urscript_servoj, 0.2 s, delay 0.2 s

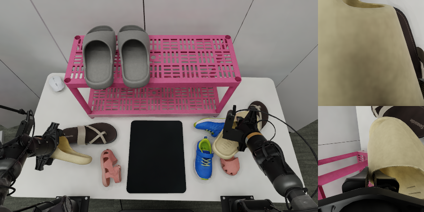R joints 1 63 -24 -32 6 -52, 297 -310 188, 77 -4 -64, -64 9 -77, 7. L joints 22 72 -30 -11 35 -44, 222 373 126, 32 2 -95, 91 -27 31, 75. Camera 2 -3 866, 46 -1 -89, 0 -100 1
servoj([0.0209, 1.1021, -0.4113, -0.5527, 0.1103, -0.9092]) # right
rq_move(236) # right
servoj([0.3792, 1.2558, -0.5265, -0.1938, 0.6166, -0.7711]) # left
rq_move(63) # left

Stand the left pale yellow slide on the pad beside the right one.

servoj([0.2085, 0.9963, -0.3942, -0.2884, 0.2169, -1.1671]) # right
rq_move(255) # right
servoj([0.2172, 1.1734, -0.5495, -0.2760, 0.5588, -0.7506]) # left
rq_move(165) # left
